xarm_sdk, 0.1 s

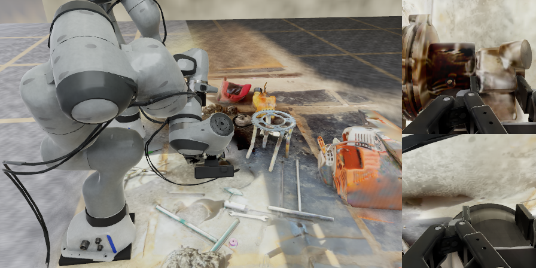R 304 -92 114, -10 58 -81, -100 -6 8, 51. L 300 74 140, -10 -47 -88, -2 88 -47, 41. Camera 204 -957 770, 10 85 -52, 99 -11 0
right.set_servo_cartesian([304.4, -91.6, 113.6, 174.6, 35.8, -89.6])
right.set_gripper_position(497)
left.set_servo_cartesian([300.3, 74.2, 140.1, -151.6, -5.4, 178.4])
left.set_gripper_position(396)

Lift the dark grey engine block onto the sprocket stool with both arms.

right.set_servo_cartesian([304.6, -80.6, 125.8, 174.7, 36.9, -89.0])
left.set_servo_cartesian([302.5, 60.2, 156.1, -150.3, -5.1, 177.9])
left.set_gripper_position(2)
